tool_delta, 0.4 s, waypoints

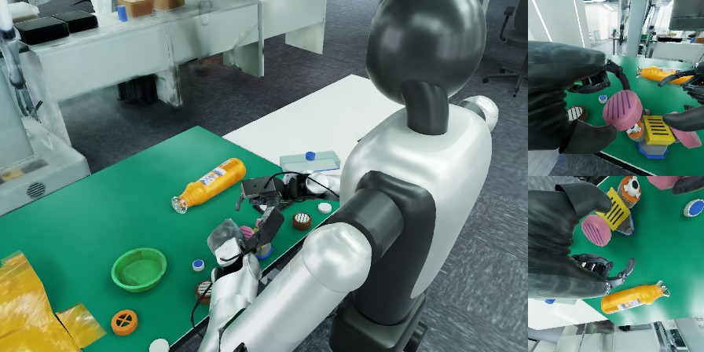R -45 761 882, -48 77 -42, -66 0 75, 82, tips 36 85 126, 40 165 138, 23 110 67, 1 114 69, -21 114 67. L -48 760 785, 27 82 51, 77 14 -62, 57, tips 73 -105 123, 74 -149 141, 47 -101 73, 25 -111 71, 5 -114 70. Camera 886, 0 58 81, 100 0 0

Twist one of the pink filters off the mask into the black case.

R537487409489518453505t500501500i500499500 L500501501500500500495t500500500i500500500
